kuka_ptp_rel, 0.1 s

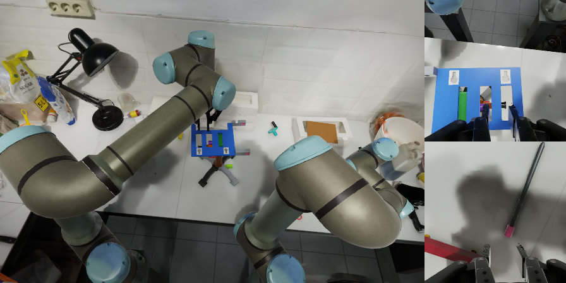R joints 34 -81 122 -137 -80 -72, 426 -569 88, 20 2 -98, -30 95 -4, 36. L joints 51 -81 78 -77 -100 -42, 450 13 335, -25 -2 -97, -8 100 0, 27. Camera -96 -38 1053, 56 2 -83, 6 -100 2

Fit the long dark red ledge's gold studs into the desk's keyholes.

R: PTP_REL {A1 0.80, A2 1.00, A3 -1.56, A4 0.89, A5 -0.88, A6 -5.25}
R: GRIP(35.2)
L: GRIP(27.5)
